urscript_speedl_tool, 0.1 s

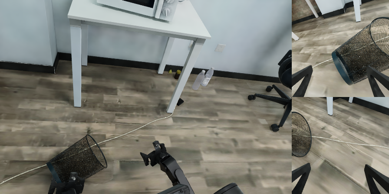R 235 1012 598, -51 48 71, 79 -8 61, 95. L -169 1006 397, -42 38 83, 89 33 31, 99. Camera 1293, 15 70 70, 98 -21 0

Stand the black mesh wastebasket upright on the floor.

speedl(in_tool([0.055, -0.070, 0.038, 0.62, -0.23, 0.41]), a=5) # right
rq_move(34) # right
speedl(in_tool([0.000, 0.000, 0.000, 0.00, 0.00, 0.00]), a=5) # left
rq_move(2) # left
